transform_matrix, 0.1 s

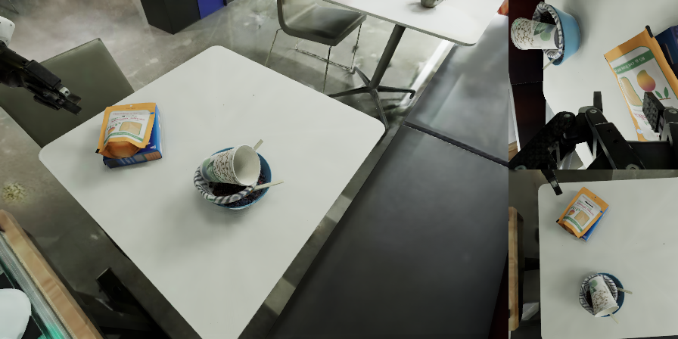R 386 232 169, 34 -75 -57, -18 55 -82, 45. Camera 303 -394 568, 43 36 -83, 63 -77 -1
matrix: -0.924 -0.182 0.335 0.386 -0.379 0.547 -0.747 0.232 -0.047 -0.817 -0.574 0.169; gripper: 0.045

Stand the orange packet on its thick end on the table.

matrix: -0.920 -0.161 0.357 0.398 -0.390 0.473 -0.790 0.268 -0.042 -0.866 -0.497 0.147
